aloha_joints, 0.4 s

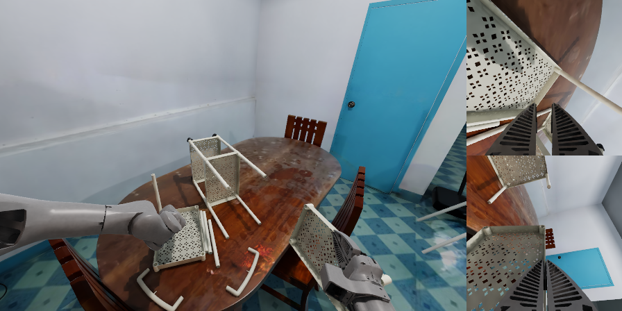R joints -92 -61 -21 -145 -23 -58 -38, 455 -309 248, 98 -16 -12, 8 -22 97, 2. L joints -20 54 105 -106 107 -35 -53, 669 270 116, 78 17 -60, 34 68 65, 28. Base. Camera 45 24 729, 89 -1 -45, 0 -100 1
[-0.345, 0.947, 1.840, -1.851, 1.870, -0.612, -0.918, 0.23, -1.603, -1.067, -0.370, -2.527, -0.397, -1.005, -0.669, 0.02, 0.000, 0.000, 0.000]

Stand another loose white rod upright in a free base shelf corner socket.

[-0.500, 0.701, 1.993, -1.839, 2.032, -1.049, -0.717, 0.24, -1.603, -1.067, -0.370, -2.527, -0.397, -1.005, -0.669, 0.00, 0.000, 0.000, -0.001]
